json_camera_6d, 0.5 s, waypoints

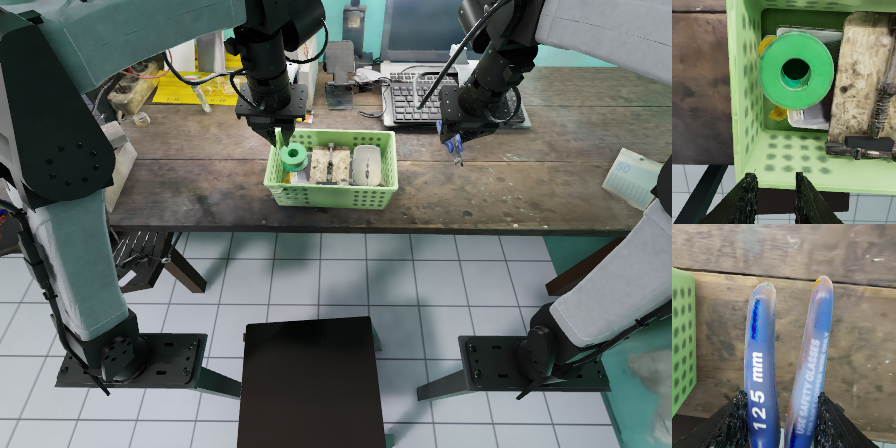R 210 -157 581, -6 33 94, 100 -1 6, 34. L -96 -146 561, -1 46 89, 100 3 0, 21. Camera 551, 0 -52 -86
{"right": {"position": [0.210, -0.157, 0.581], "rotation": [-0.031, -0.944, 0.327, 0.998, -0.010, 0.064], "gripper": 0.034}, "left": {"position": [-0.096, -0.146, 0.561], "rotation": [0.028, -0.890, 0.456, 1.000, 0.031, 0.000], "gripper": 0.021}}

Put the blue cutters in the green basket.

{"right": {"position": [0.042, -0.158, 0.582], "rotation": [0.089, -0.918, 0.387, 0.996, 0.085, -0.027], "gripper": 0.000}, "left": {"position": [-0.220, -0.134, 0.558], "rotation": [0.054, -0.891, 0.451, 0.999, 0.050, -0.023], "gripper": 0.021}}
